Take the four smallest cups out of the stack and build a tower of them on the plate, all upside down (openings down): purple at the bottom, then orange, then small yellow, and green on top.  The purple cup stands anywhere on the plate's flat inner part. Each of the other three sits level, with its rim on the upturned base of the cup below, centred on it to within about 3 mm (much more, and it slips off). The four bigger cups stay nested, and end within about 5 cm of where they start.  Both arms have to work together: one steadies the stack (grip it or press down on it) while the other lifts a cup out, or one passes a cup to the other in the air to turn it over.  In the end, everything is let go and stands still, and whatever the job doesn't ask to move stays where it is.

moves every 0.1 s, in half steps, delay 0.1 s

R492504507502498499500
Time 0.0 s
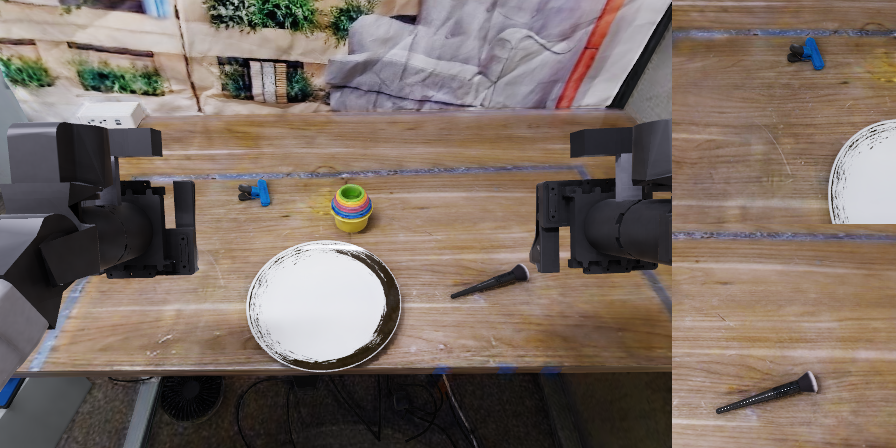C546 R570604338498569572600501503073 L444601336498565576600501501074

R483506513
R463516530504494501500
R447530541503490503500
R439548549501490504500
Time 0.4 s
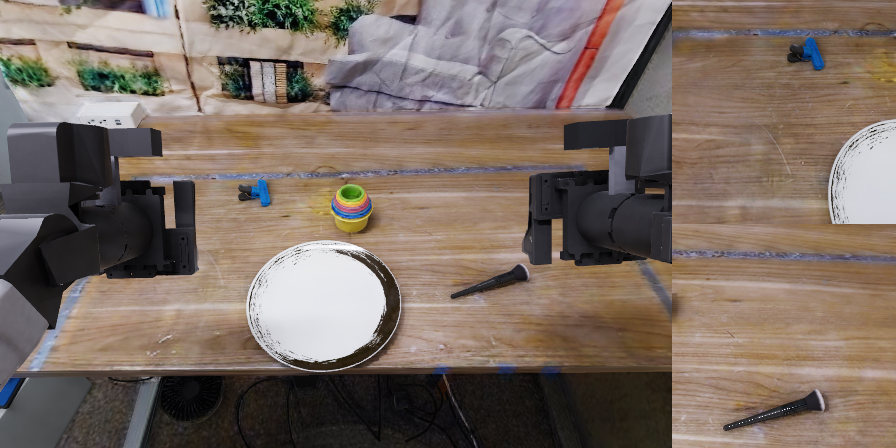C546 R566601342495563577600500506073 L444601336498565576600501501074

R437568548494490502500
R437576541492490500500
R440582538492492500500
R441582540492492500500
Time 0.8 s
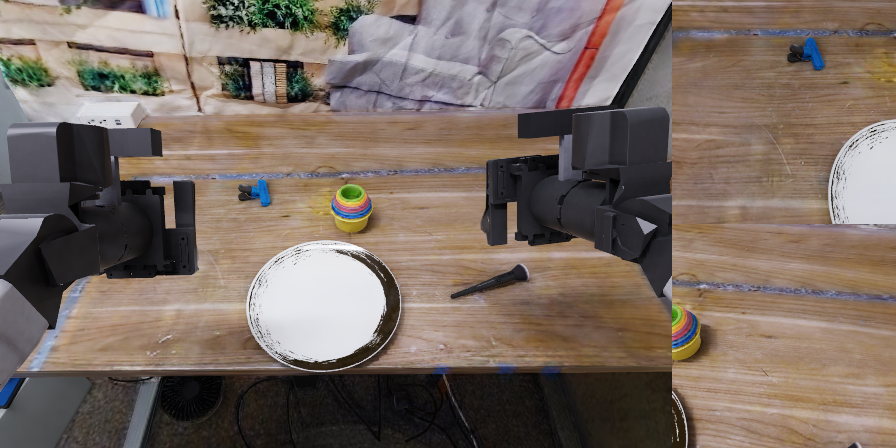C546 R555602352487556582599502514073 L444601336498565576600501501074

R442586538492492500500
R442590536489492499500
R440588536491492498500
R440588538491490498500
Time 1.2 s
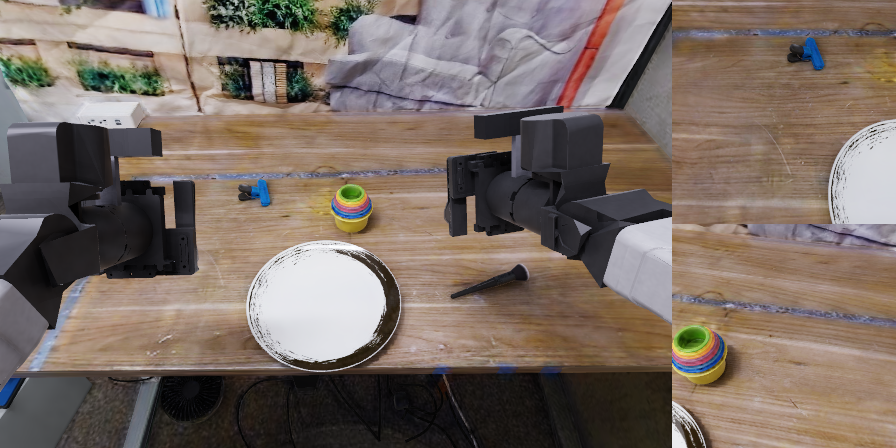C546 R545606361481551584598502521073 L444601336498565576600501501074

R439582541493490498500
R440576543496490499500
R436564546498490501500
R433552549502488499500
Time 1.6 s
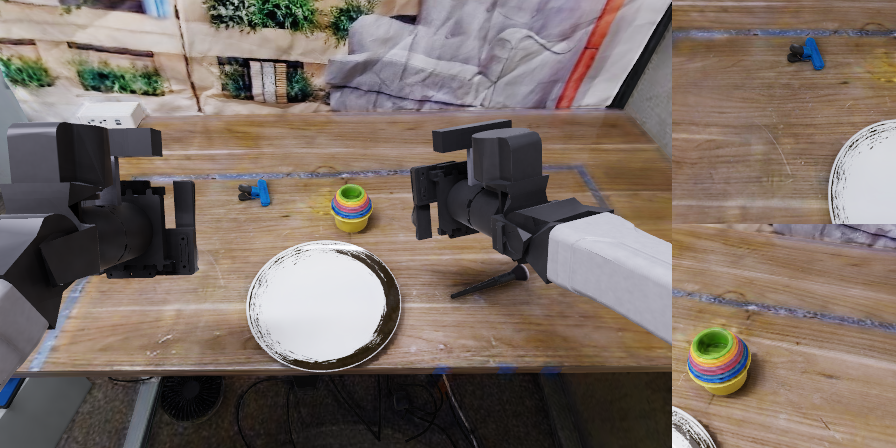C546 R535615369476550583596502527073 L444601336498565576600501501074

R434548551502488499500
R438550545502488499500
R453548531498490499500
R461548524497492497500
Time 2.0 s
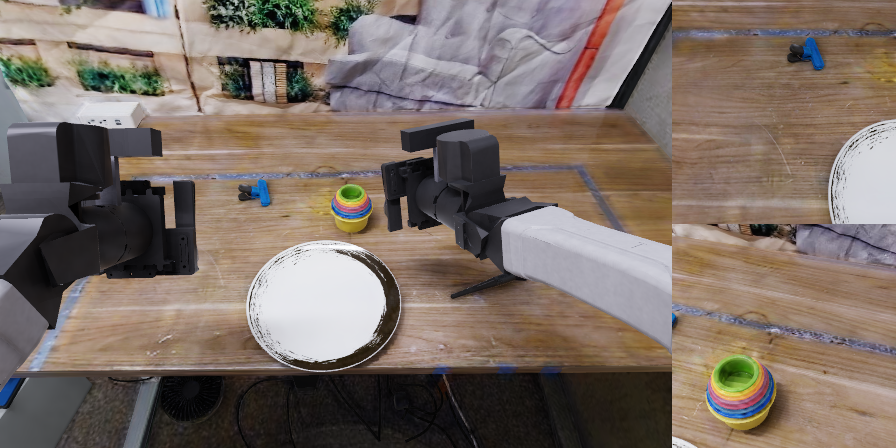C546 R525618377471544585595503531073 L444601336498565576600501501074

R463542523498492499500
R463540521499490498500
R465544516497490497500
R468546512494492495500
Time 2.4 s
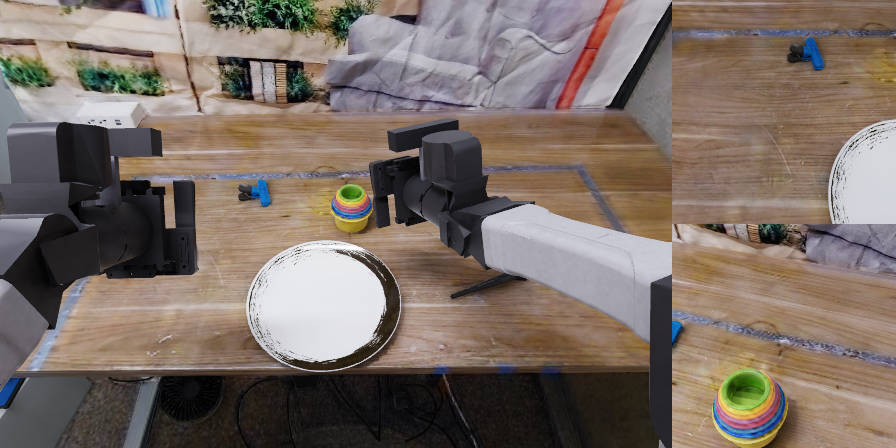C546 R521619382469542585594502533073 L444601336498565576600501501074

R471544508494492495500
R473540508495492497500
R476540509495492497500
R474542510495492497500
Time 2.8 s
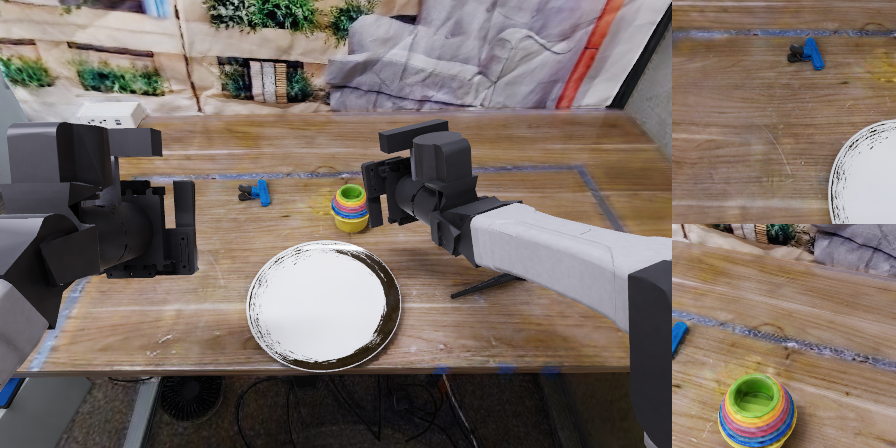C546 R519621383467541585594502535073 L444601336498565576600501501074

R475542507495492497500
R478542504495494497500
R481540499493494496500
R485538498493494496500
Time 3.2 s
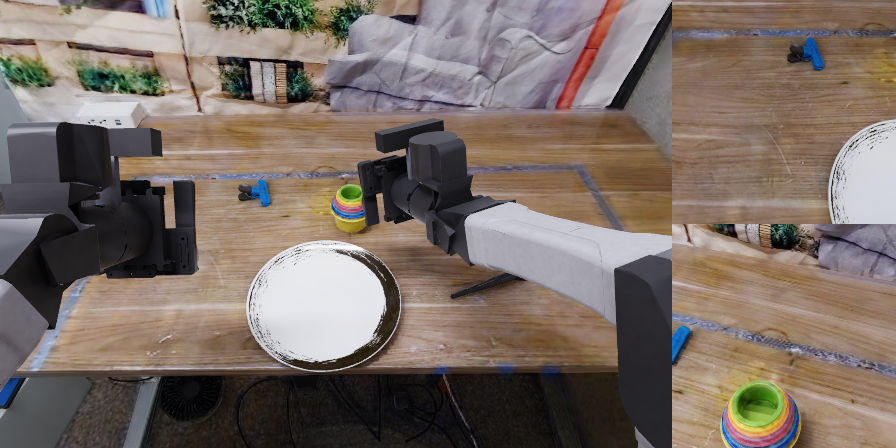C546 R517621385466540585593502536073 L444601336498565576600501501074

R485538498493494496500
R486542496493496496500
R487542498493496496500
R486542496493496496500
R489542497493496496500
R489542497493496496500
R489542497493496496500
R489542497493496496500
R489542497493496496500
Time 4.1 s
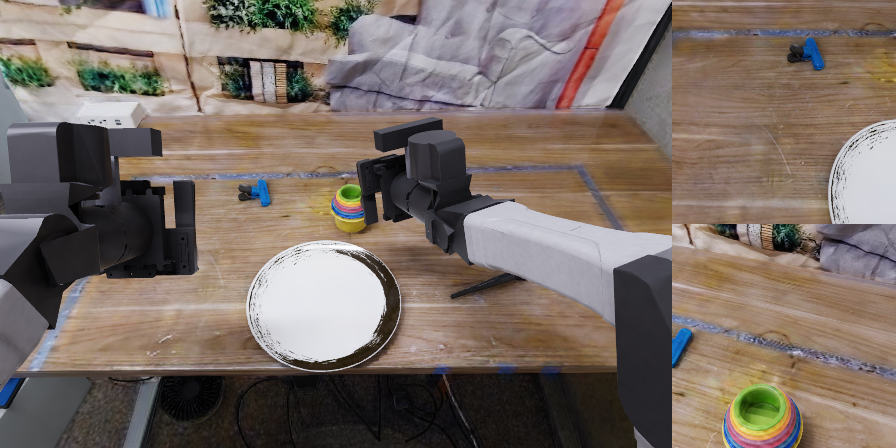C546 R517621385466540585593502537073 L444601336498565576600501501074

R489538497493496496500
R493524496495496497500
R497510497
hold
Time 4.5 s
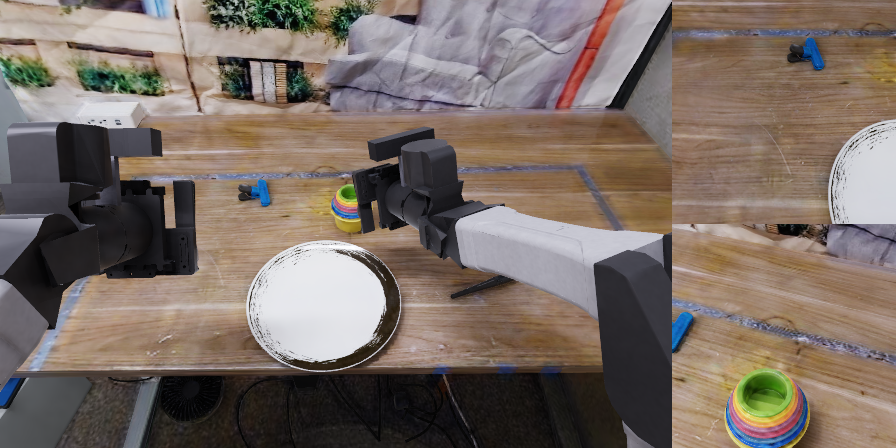C546 R515626385465543583593501538073 L444601336498565576600501501074

hold
R495504504502500501500
R491504511505500503500
R478512525512498505500
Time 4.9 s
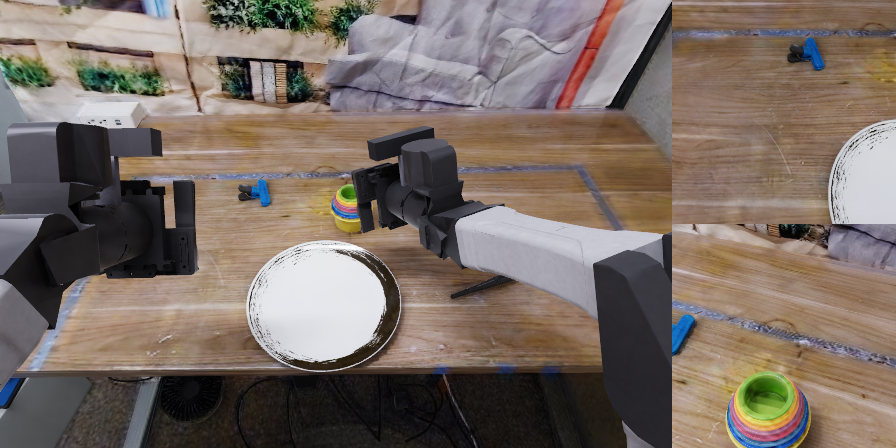C546 R515625386465541584592501538073 L444601336498565576600501501074

R469522536517498508500
R466530541517498508500
R469530536512498507500
R476522532510498505500
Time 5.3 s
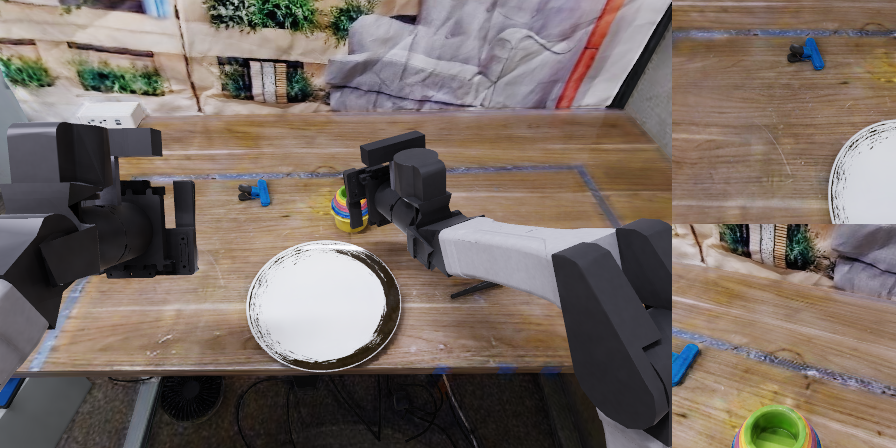C546 R510627392462530588592501540073 L444601336498565576600501501074

R483510526510498505500
R486504523509500503500
R487506519507500504500
R488508516505500503500
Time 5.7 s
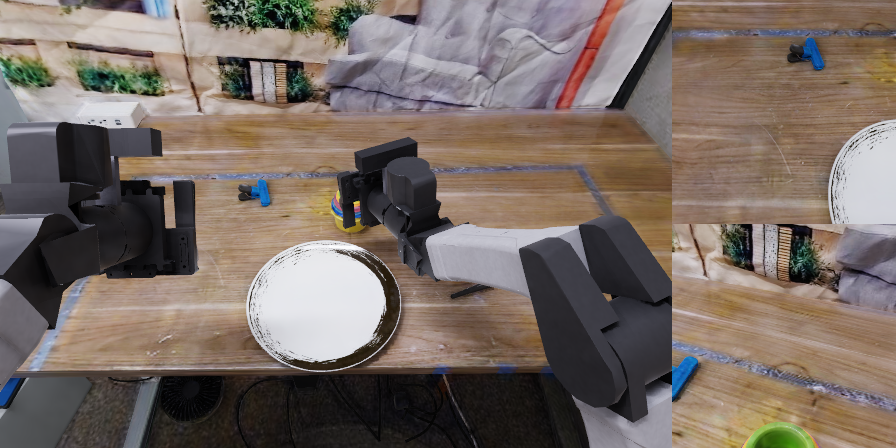C546 R507630396460523589591501540073 L444601336498565576600501501074

R489512514505500503500
R490510515
R492510515502500501500
R493510512502500501500
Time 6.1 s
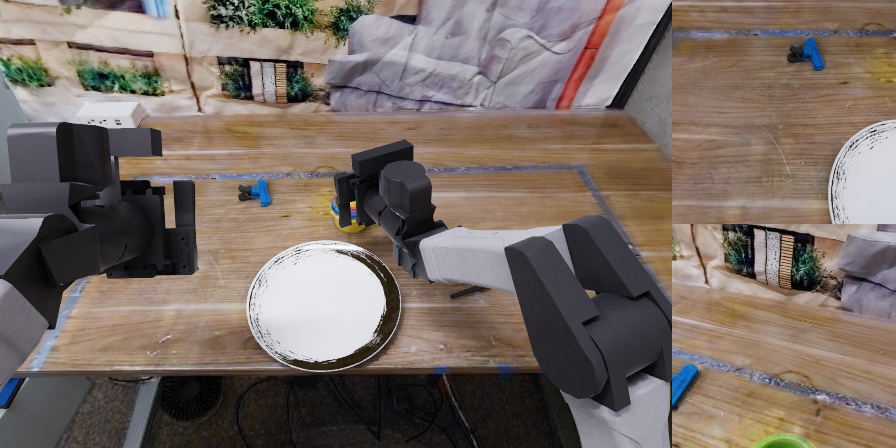C546 R506631399460520589591501541073 L444601336498565576600501501074

R494506508
R497504505
R497502503
R497500503
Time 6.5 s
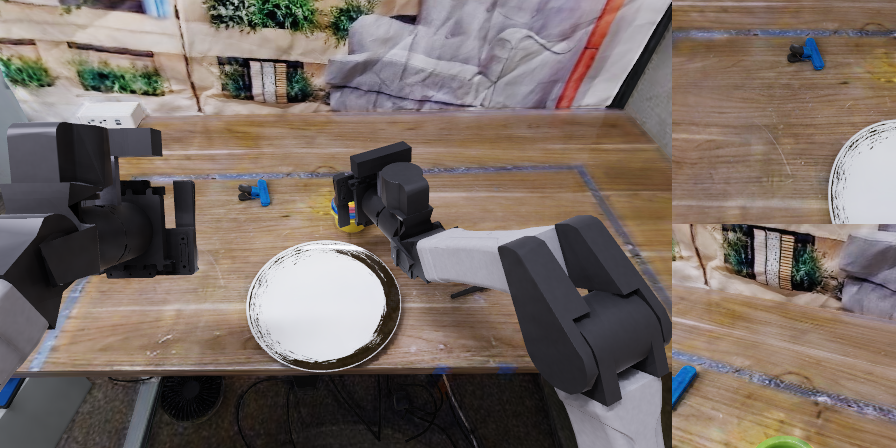C546 R505632400460519590591501541073 L444601336498565576600501501074

R497502503
R497502503
R499504502
R498504501
R498504501
R498504501
R498504501
R498504501
R498504501
R498504501
R496506507502500501500
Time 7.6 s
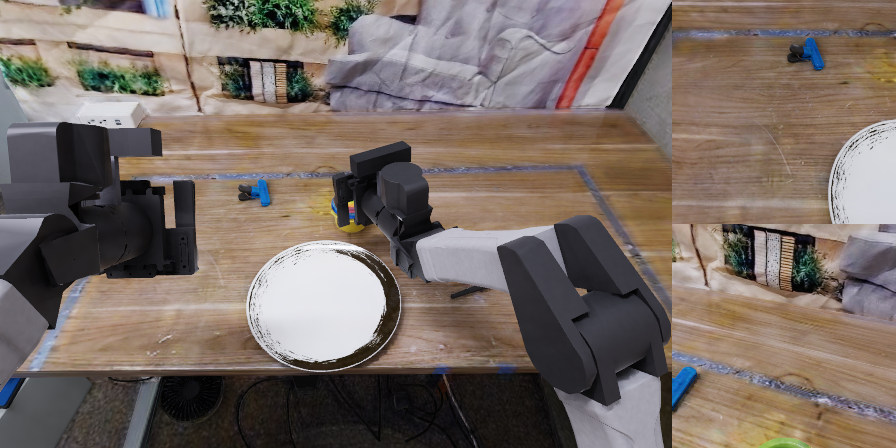C546 R505632400460519590591501541073 L444601336498565576600501501074

R494506516505500503500
R496508514
R495510512
R495506512502500501500
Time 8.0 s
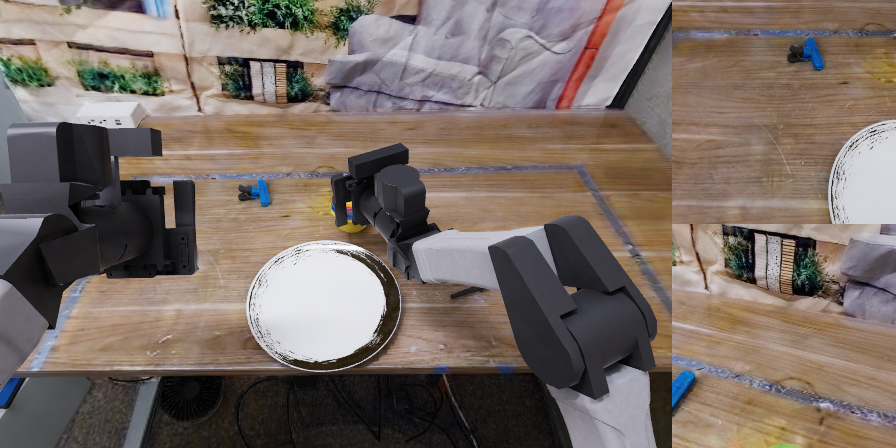C546 R504633402459517590591501541073 L444601336498565576600501501074

R496502514
R496504514505500503500
R496506514
R495510512
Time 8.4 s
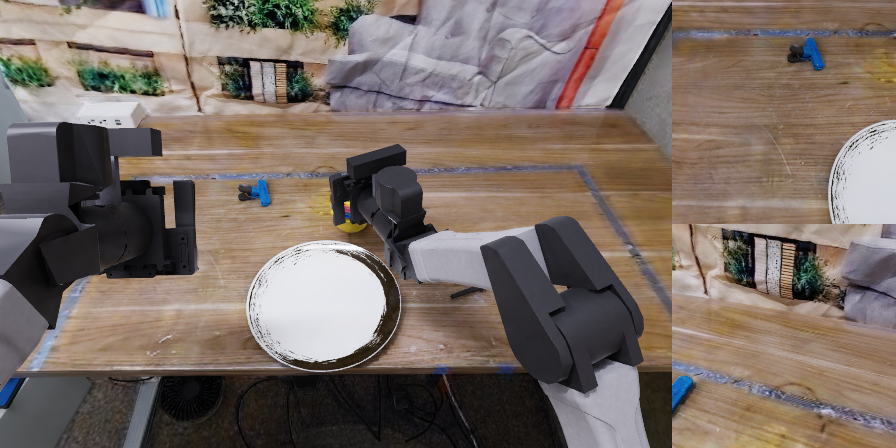C546 R503634404459514590591501541073 L444601336498565576600501501074

R497506509
R499500504
hold
hold
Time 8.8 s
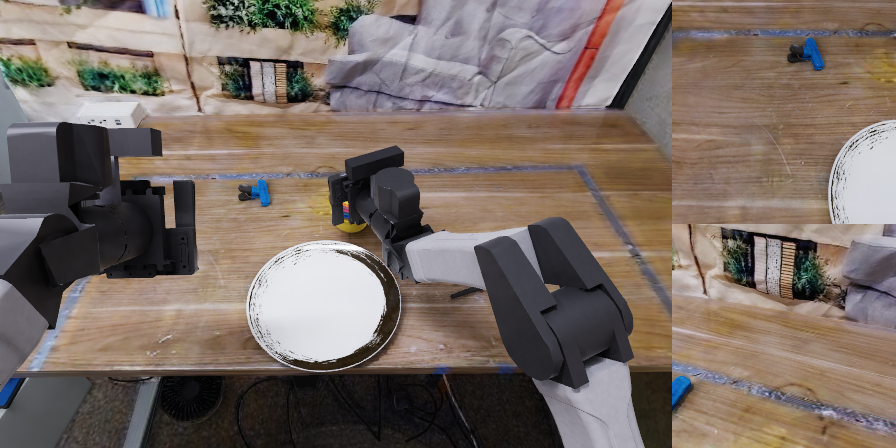C546 R503635405459514590591501541073 L444601336498565576600501501074

R501498502501500502494
R501498502501500502494
R500498500501500502488
R500500500500500500488
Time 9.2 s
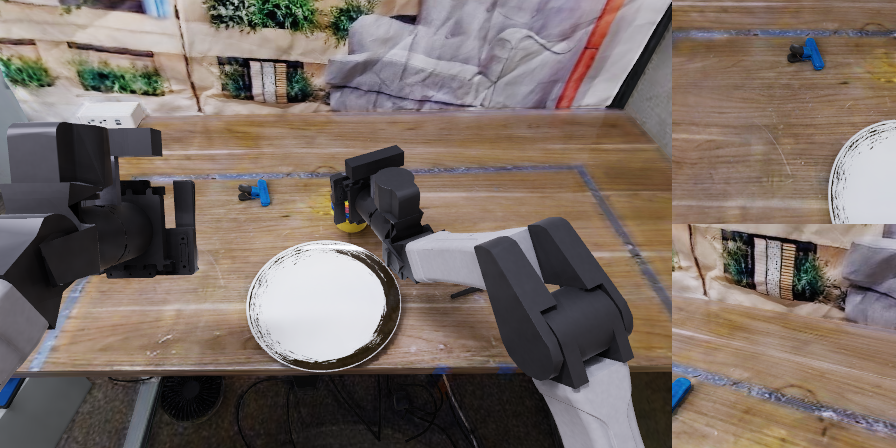C546 R503635405459514590591501541063 L444601336498565576600501501074

R500500500500500500488
R500502500500500500488
R500500500500500500488
R500500500500500500488
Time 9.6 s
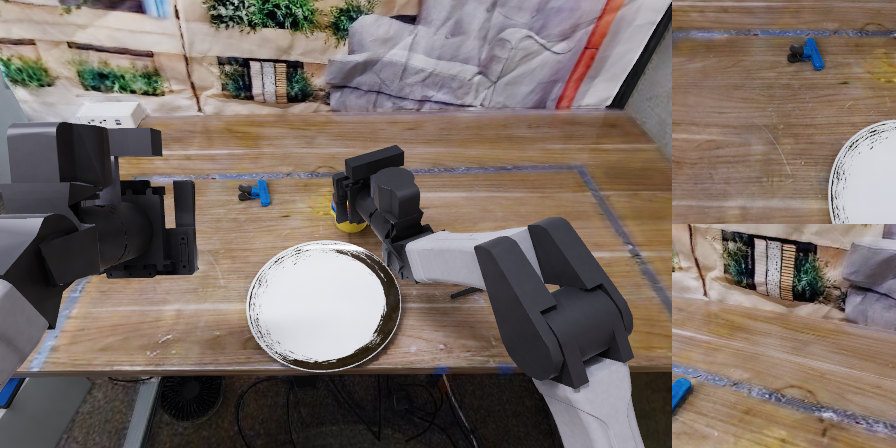C546 R503635405459513590591501541056 L444601336498565576600501501074

R500502500500500500494
R500500500500500500494
R500500500500500500494
R502502499500500500504
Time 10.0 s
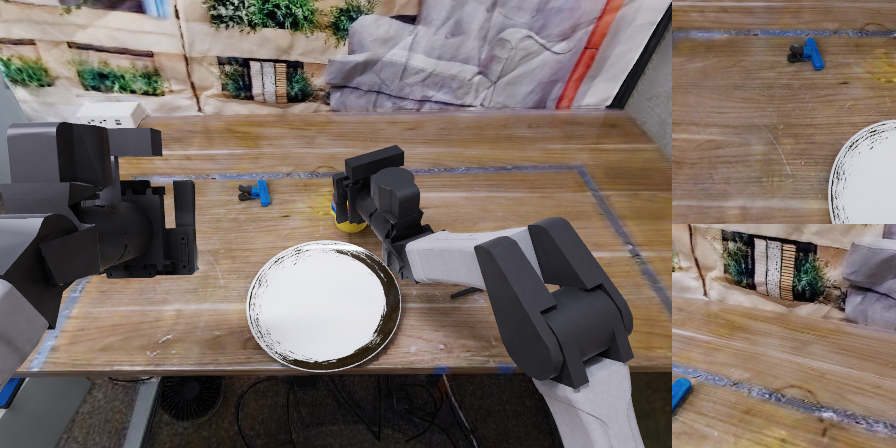C546 R503635405459513590591501541056 L444601336498565576600501501074

R500502500
hold
R502492499
R500482500502500501500
R500456500507500504500
R502432499512500505500
R501404498515500508500
R503376495519500509500
R503366495522500510500
R505342488523500514500
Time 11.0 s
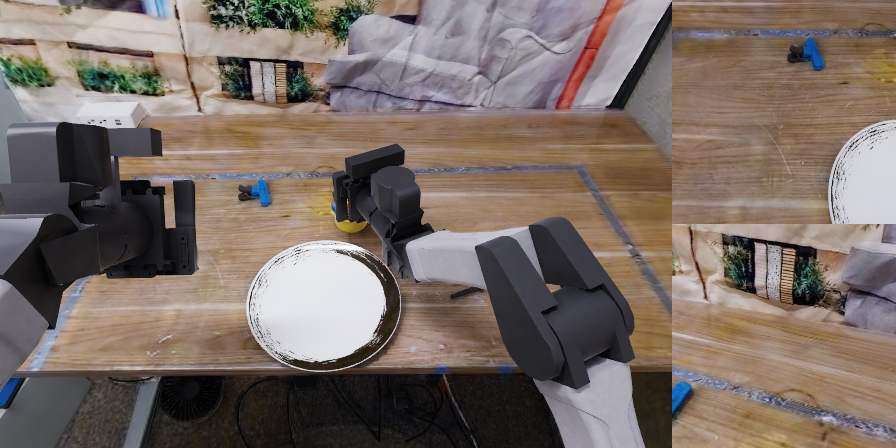C546 R502633405459512591591501541056 L444601336498565576600501501074

R507334481522502517500
R514352469513502523500 L504500501502502499500
R519376457504504528500 L508502500504504499500
R522422441489506533500 L523504500509512495500
